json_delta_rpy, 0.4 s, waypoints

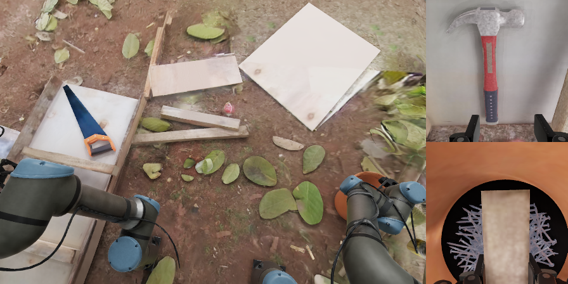R 398 -648 34, 0 1 -100, -54 -84 -1, 41. L 160 778 208, 2 -45 -90, 100 -1 3, 59. Camera 124 -15 1135, 37 8 -93, 20 -98 0

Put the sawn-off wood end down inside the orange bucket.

{"right": {"position": {"x": -0.2, "y": 0.1, "z": -1.9}, "grip": 0.78}, "left": {"rotation": {"roll": 0.1, "pitch": 0.0, "yaw": 0.0}}}
